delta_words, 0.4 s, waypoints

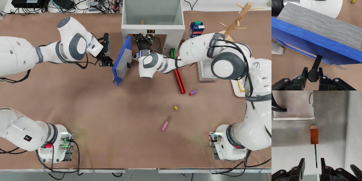R 43 860 765, -3 -8 100, -100 1 -3, 34. L -160 833 492, 41 91 -1, 4 -3 -100, 23. Camera 1043, -1 94 35, 100 1 0

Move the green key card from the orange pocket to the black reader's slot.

R left 5 down 2 away 26 tipaway 0 open 1 L left 10 away 8 tipaway 1 ccw 1 tipleft 1 close 23
